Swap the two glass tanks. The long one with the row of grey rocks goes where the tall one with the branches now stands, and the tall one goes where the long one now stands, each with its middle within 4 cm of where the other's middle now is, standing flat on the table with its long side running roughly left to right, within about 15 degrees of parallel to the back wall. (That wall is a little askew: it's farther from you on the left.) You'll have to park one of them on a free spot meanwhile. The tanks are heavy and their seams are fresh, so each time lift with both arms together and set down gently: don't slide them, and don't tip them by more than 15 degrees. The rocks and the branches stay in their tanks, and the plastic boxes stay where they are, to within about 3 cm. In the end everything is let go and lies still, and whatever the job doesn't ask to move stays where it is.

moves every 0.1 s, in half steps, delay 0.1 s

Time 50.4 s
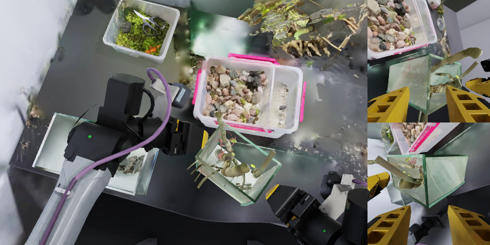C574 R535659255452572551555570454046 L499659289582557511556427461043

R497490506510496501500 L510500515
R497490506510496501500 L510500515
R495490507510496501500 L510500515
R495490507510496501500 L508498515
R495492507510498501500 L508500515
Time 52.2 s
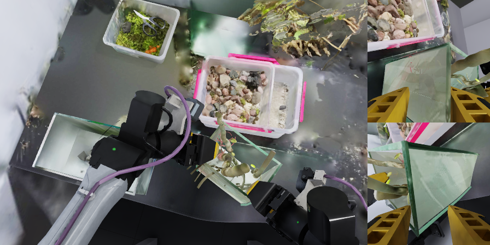C574 R528670259450570552555571457046 L505671286581557510556427462043

R501496508 L505488505
R501496508 L505488507506500499500
R501494508 L505488507506500499500
R501494508 L505488507506500499500
R501494508 L505488505506500499500
R501494508 L505488507506500499500
R501494508 L505488507
R501494508 L505488507506500499500
R501494508 L505488507
R501494508 L505488507
R501494506 L505488507
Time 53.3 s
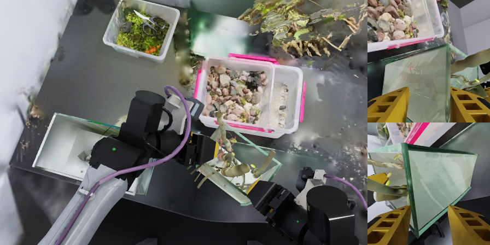C574 R528670259451570552555571457046 L505671286581557510556427462043

R501494506 L503488508
R499494504 L503490508
R499494504 L501492506
R499494504 L501494504
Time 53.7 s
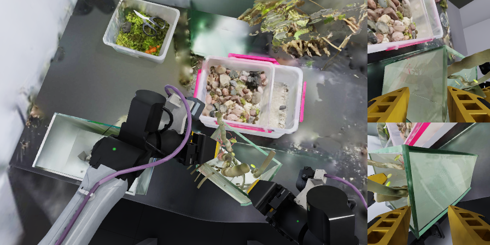C574 R528670259451570552555571457046 L506670286582557511556427461043

R499494504 L501494504
R499494504 L501494504
R499494504 L501494504
R498496502 L501494504
R498496502 L501494504
R500496502 L503494504
R500496502 L503494504
R500496502 L503494504
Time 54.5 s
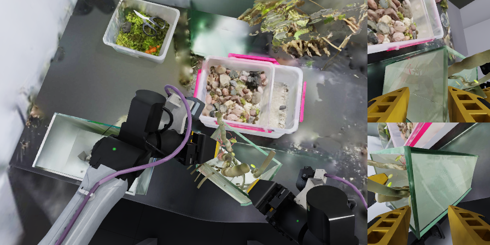C574 R528670260451570553555571457046 L506670286581557511556427461043

R500496502 L500496502
R500496502 L500496502
R500496502 L500496502
R498496502 L500496502
R498496502 L500496502
L500496502
L500496502
L500496502
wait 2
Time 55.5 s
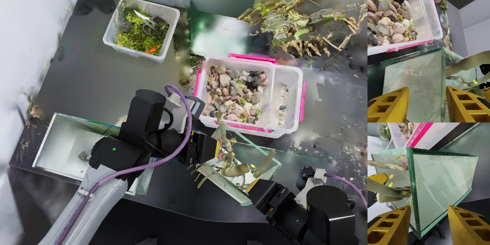C574 R528670260451569553555572457046 L506670286582557512556427460043

hold
hold
R498496500500498502474 L500500498500500498478
R498494500502498502474 L502500498498500498478
R495488505505498503471 L503500494494502497472
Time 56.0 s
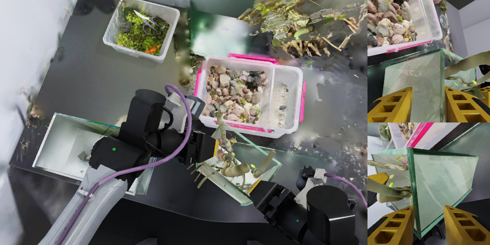C574 R528670260451569553556571458029 L506669287581557513557430457031

R491482507507498507477 L506500485483502492475
R487466510512498511472 L507488479478502487470
R484448514516496514472 L511478474474504483471
R480428519522494515472 L515452476479506479471
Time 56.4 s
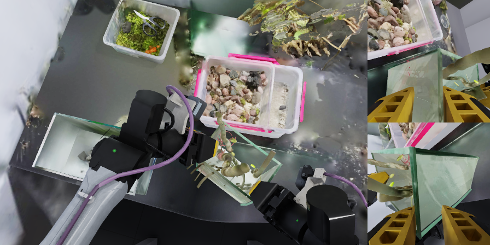C574 R528670260451570552557571459029 L506669287581558514557431456030

R475410526529494518490 L519428477484508474490
R469384524535490523490 L517402477488506469490
R463362525542488527490 L517376477493506465490
R459338522544484526490 L509352477495502464490
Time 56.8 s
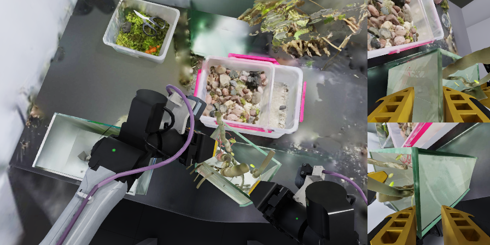C574 R528669259451572549558569457027 L505669286579560513559431457030

R452318521548478528490 L503330475499498464490
R450306521548476528490 L496316472501496464490
R448306519546476528490 L492316471499494464490
R444308518542474531490 L488320469495494464490
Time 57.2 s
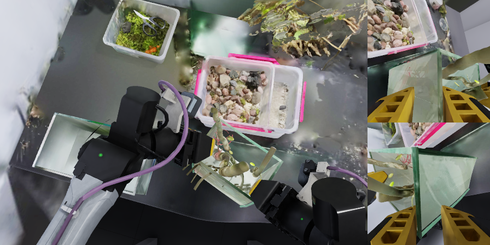C574 R526656260449571548561570462027 L502655285579559519561432458029

R442312518537474531490 L484326470493494465490
R438314520535472532490 L483336476489494465490
R436314523535472534490 L482340484489492465490
R433316527535472534490 L482342488491496465490
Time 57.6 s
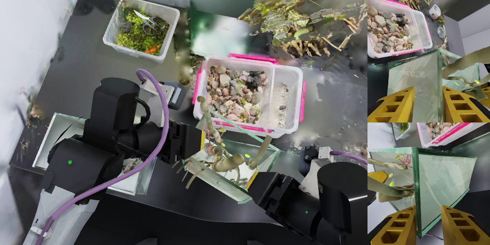C574 R522641262445571543563569466027 L496641286577559524564432464029

R433320529535474534490 L483344490493498465490
R431330540535476534490 L486354500495504460490
R428340546535476534490 L487364506496508458490
R425350559535478532490 L484376516496510456490
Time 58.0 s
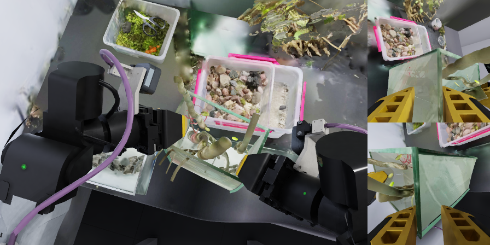C574 R516628268441570540565570473027 L488627290574560532568433468029

R424356565536480529490 L483382523498510456490
R423364571538482529490 L479392527500510456490
R423372575540484529490 L478400529502510453490
R418374582546486530490 L476412532502512453490
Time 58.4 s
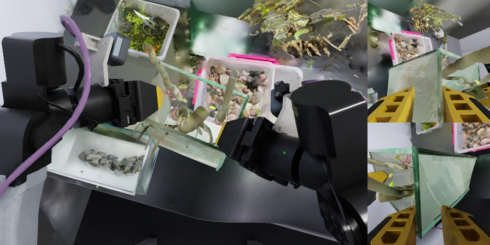C574 R507621280439570537567571478027 L478620299572559538569434472029

R416372592551488531490 L477422535503512451490
R412376595553488533490 L475434536503514451490
R408378595555488535490 L475440536503514451490
R407386591554490539490 L474452534503514451490
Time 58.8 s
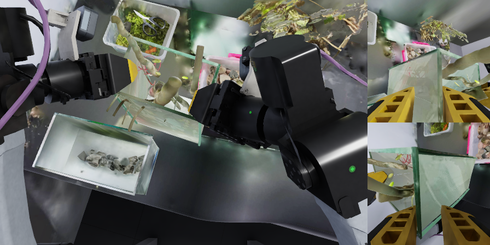C574 R497621292438570536569570483027 L467620310570558542570434474029

R407390587552492539490 L474460532503514449490
R408398583548494540490 L476470532501514447490
R409400585546496542490 L479472535503516447490
R410420583544498542490 L481486541507516449490
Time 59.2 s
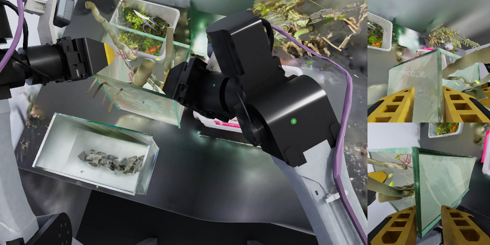C574 R486628303437569534569571485027 L456626320569558544571434475029

R414438580540498541490 L482500545509514448490
R415448574538496543490 L485510538505514449490
R417456574536496544490 L487522540503514449490
R419462572534498544490 L493530537503514449490
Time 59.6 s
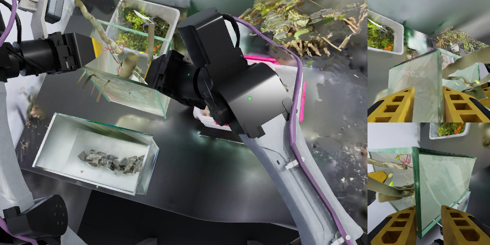C574 R477641311436569534568571484027 L447639329568559543572435476029

R422462567536496542490 L494532533503512447490
R428456562536496542490 L500526526505510447490
R429448560540498543490 L503518522507510447490
R435440557540498543490 L509508519507508445490
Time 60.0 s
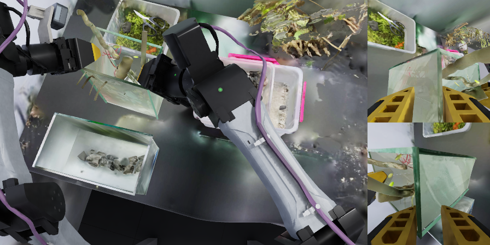C574 R472655316436570532568571481026 L442653333568561541572435477029

R439432555542498543490 L514502514509508444490
R446420550542496543490 L519492509507508445490
R450410545540496543490 L525482505506508443490
R455402540540496541490 L528472500506508443490
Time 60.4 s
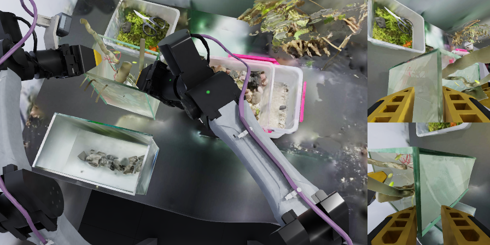C574 R469665318436570533568571481026 L439664336568561541572435476029

R456400536540496541490 L530466496506506443490
R458408532535496538490 L529468492503506445490
R460414530531496536490 L527470490499504448490
R464424529527498533490 L525472489495502448490
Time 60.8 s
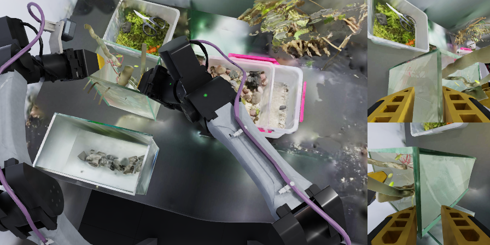C574 R469669319437570533568571481026 L439668336568561541572435476029

R469446524520498528490 L524488487489500451490
R472464520513500524490 L522500485485498452490
R476484515509500519490 L522512481480498454490
R479496511506500515490 L520516481478498459490
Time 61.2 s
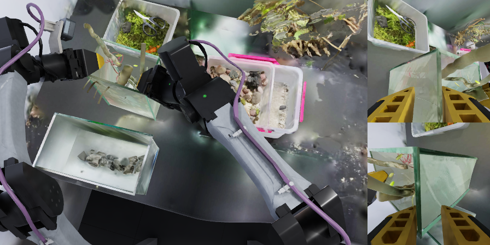C574 R469669319436569534567571481027 L439668337569559542572435474029

R485508508502500512490 L517522479477498463490
R491516505499502508514 L514520482479498466514
R496524503497502505506 L510520485482498472505
R503526495492504501519 L509516481480498472518
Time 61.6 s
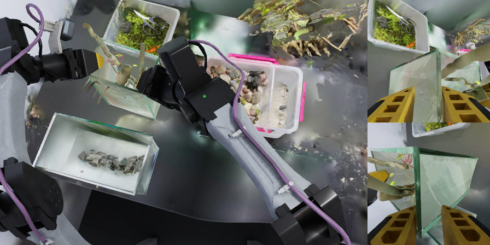C574 R468669320435568535566573481036 L439668337570557543570433475037

R516530482485502494511 L509520479479500481510
R525510478487500494508 L500514482480500485509
R533488475489500493500 L494504485480500485500
R541470472489496495500 L485492490482500484500
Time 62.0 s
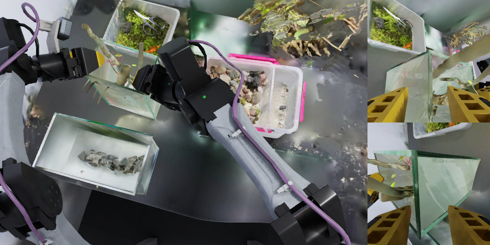C574 R469670319436570533567571479046 L438663337571555544569432474047

R545450474494494499500 L479496491478500485500
R541434474498492502500 L480510487476500483500
R536434471498494502500 L485518482473502481500
R526444470498494502500 L495528478471502482500
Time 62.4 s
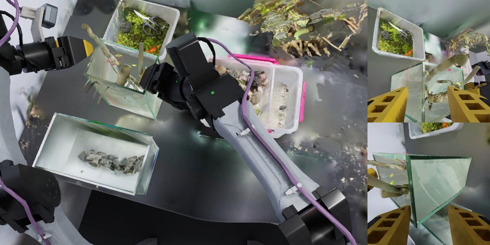C574 R474666319436570533567571479046 L434657339570555545570434473047

R518458471496494501500 L500532482473502481500
R513478480496496501500 L506540485476500485500
R508490487498500500500 L505544489478500487500
R509492489 L505544491478500489500
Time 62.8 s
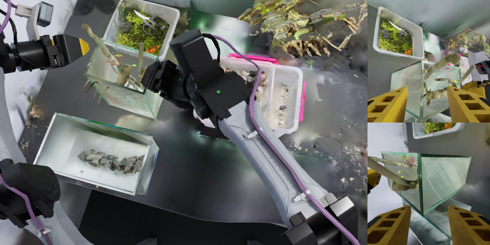C574 R474663318436570532567571479046 L434655339570556544570433474047

R509492489 L505544491478500487500
R509492489 L505544491478500487500
R509492489 L503544492478500489500
R509492489 L505544491478500489500
R509492489 L505546491478500487500
R507492489 L505548491478500487500
R507494491 L503548492478500487500
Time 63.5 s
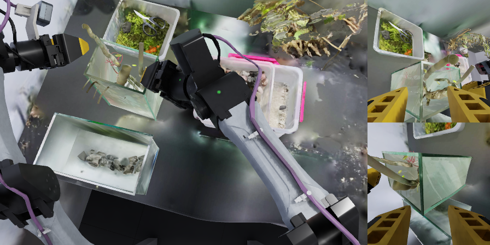C574 R474663317436570532567571479046 L434655339570556545570433474047

R507496491 L505548491478500487500
R507496491 L505548491478500487500
R507496491 L505548491478500487500
R507496491 L505548489478500487500
R507496491 L505548489478500487500
R507498491 L505544491478500489500
R507500491 L505542489480500489500
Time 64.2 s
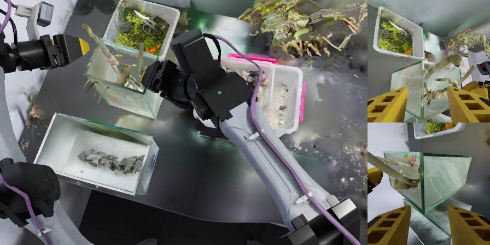C574 R474662317436569533567572480046 L434656339570556544569433475047

R505504493 L505540491480500489500
R503504495 L505536491482500488500
R504506497 L505536491482500488500
R504506497 L505534491483500490500
R504506497 L505534491483500490500
R504504497 L505536491483500490500
R504506497 L505534491483500490500
R502504498 L505534491485500490500
R501504496 L503534492485500490500
R501504496 L503534494485500490500
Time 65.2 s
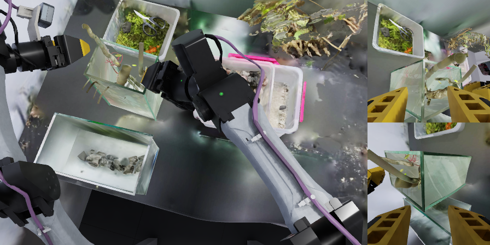C574 R475662317436569533567572480046 L434656338571556543569432475047

R501504496 L505534491483500490500
R513488490497500496500 L492530489481498493500
R526472484497498494500 L480524487477496497500
R521464461503500479500 L472508475490486514500
R508456442512500466500 L469498462500474530500
R491464418518504451500 L466498426506470548500
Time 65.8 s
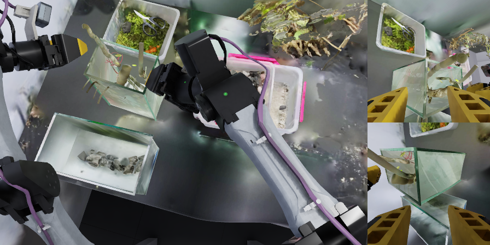C574 R478658311442575533572565478046 L432660333564564543574435484047

R476478400518508441500 L458470413523472566500
R477502392519514433500 L440468399530480575500
R488520397521520429500 L424492389526486575500
R496532400522524426500 L414530368509496565500
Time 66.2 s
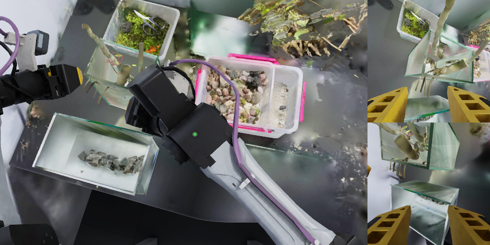C574 R469657293461584538587547485046 L428653317541573555591461484047

R499534403524526426500 L409556349493504555500
R500538407525528428500 L413562350490514546500
R500554411523530428500 L423560351489522540500
R510568424519530431500 L438562373490526534500
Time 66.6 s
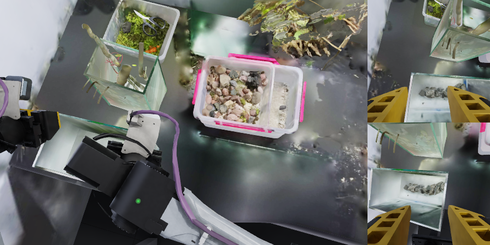C574 R463658274485587548595525484046 L412659295521580556598485484047

R515566435517528435500 L451564394494526527500
R522562471515524449500 L465560438497522525500
R522560497515518464500 L472554473501516522500
R525546509512512472500 L485534496502512518500
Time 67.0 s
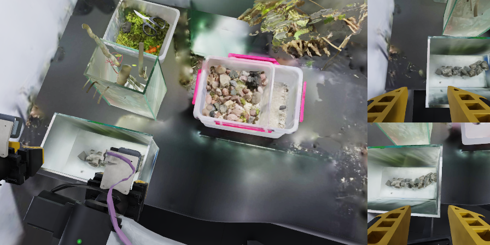C574 R461666265506586551597508476046 L404667283516583554597497476047

R522534511511508476500 L490518499502508512500
R517522508505504479500 L503510495498504502500
R517516508504502481500 L513512492495502493500
R517518506503500479500 L515512492495500493500
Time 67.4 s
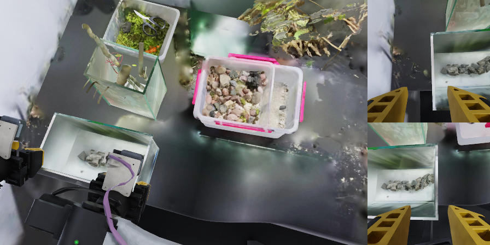C574 R462667265508585552596507473046 L403668284514582555596502473047

R517518506504500481500 L513512492495500493500
R517518506504500481500 L513512490495500493500
R517518506504500481500 L513512490495500493500
R517518506504500481500 L513512492495500493500
R515518506504502481500 L513512490495500493500
R515518506504502481500 L513512490495500493500
R511516507502500484500 L513512492495500493500
R507512505502500488500 L513512492495500493500
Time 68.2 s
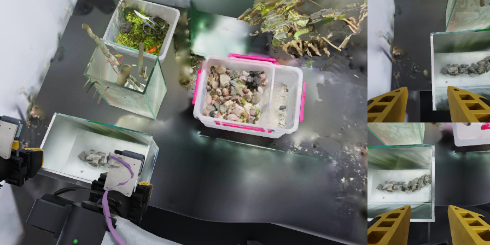C574 R463668265512585552596503473046 L403668284514582555596502473047

R505508505503500492500 L513512490495500493500
R503506508503500492500 L513512490495500493500
R503506506503500492500 L513512490495500493500
R503506506503500492500 L513512492495500493500
R503508506503500492500 L513512492495500493500
R503506508503500492500 L513512492495500493500
R503506508503500492500 L513512492495500493500
R503508506503500492500 L513512490495500493500
R503508508503500492500 L513512492495500493500
R503508508503500492500 L511510492495500493500
R503508506503500492500 L511510494495500495500
R503508506503500492500 L509510495495500495500
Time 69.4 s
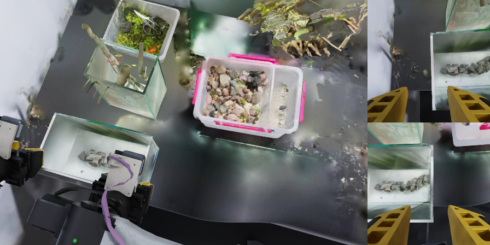C574 R463668265512585552596503473046 L403668284514583555596501473047

R503508508503500492500 L509510495497500494500
R503508508503500492500 L507510495
R503508506503500492500 L507510495
R503508506503500492500 L507510495497500494500
R503508508503500492500 L507510495497500494500
R503508508503500492500 L507510495497500494500
R503508508503500492500 L507510493497500494500
R503508506503500492500 L507510493497498494500
R503508508503500492500 L507508495
R503506506503500494500 L506506497
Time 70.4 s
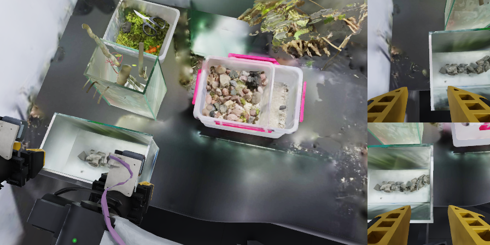C574 R464669265513584552596502473046 L404668284515583554596501473047

R501504506503500494500 L506504497
R501504506 L506504497
R501504504 L505504495
R503506504 L505504495
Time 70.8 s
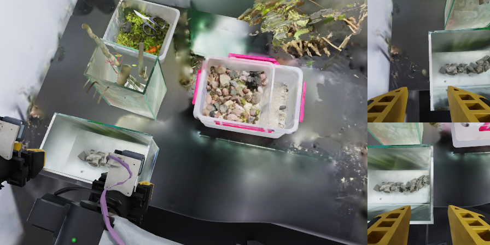C574 R463669266513584553596502473046 L404668284515583554596501473047

R503506504 L506504497
R503506504 L504502497
R503506504 L504502497
R503506504 L504502497
R500506502 L504502497
R500504502 L504502497
L504502497
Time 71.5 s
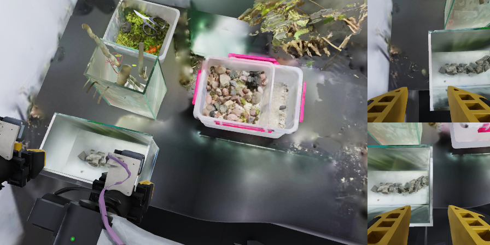C574 R464670266515583553596500473046 L404669284515583554596500473047

L504502497
hold
hold
hold
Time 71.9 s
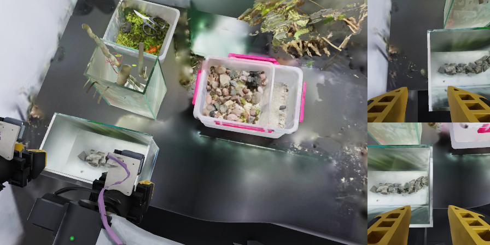C574 R464670266515583553596499473046 L404669284515583554596499474047

hold
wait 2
R501504510501500504500 L501508506500498502500
R503510520501498506500 L500520514501498506500
R506528529501498506500 L501540524501498504500
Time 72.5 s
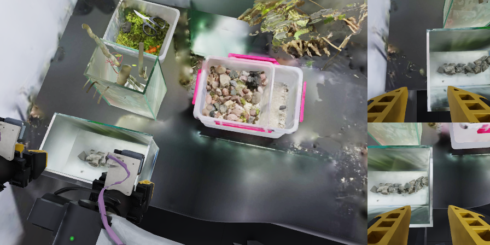C574 R464670267516583553596498473046 L406671283517583552597496474047

R507538537501498508500 L497552539501498508500
R502538542502498514500 L491558550503496510500
R496532545504496518500 L487564556504496512500
R491518538505496522500 L483558553501494510500
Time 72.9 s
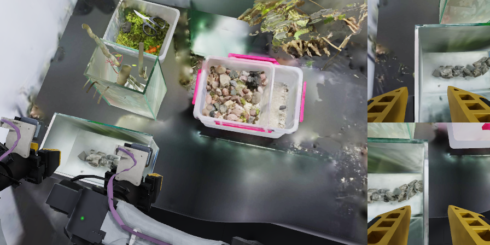C574 R468682273521583551596492472046 L410679287519583552596494473047

R486508530505496522500 L478546545502494512500
R482490519505496522489 L475524536504494512489
R483480510505496520489 L475514528504496512489
R488480504502496516473 L476512519503496510472
